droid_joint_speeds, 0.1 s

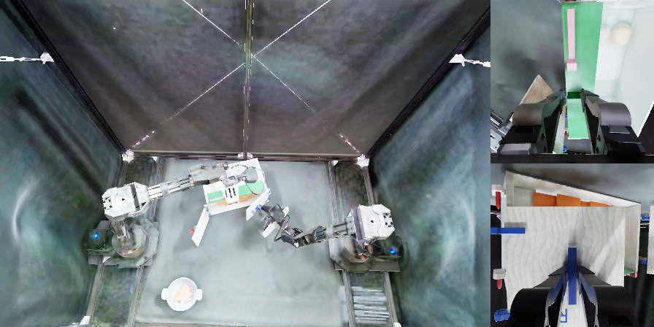R joints 2 10 50 -124 55 155, 129 -65 119, 66 70 -26, -73 68 -2, 8. L joints 23 13 -9 -1 76 7, 174 49 188, 6 -17 -98, 96 27 1, 17. Camera -238 6 1242, 46 0 -89, 2 -100 2

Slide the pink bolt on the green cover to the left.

[0.00, 0.00, 0.00, 0.00, 0.00, 0.00, 1.00, -0.06, -0.01, 0.05, 0.01, -0.04, -0.06, 0.74]
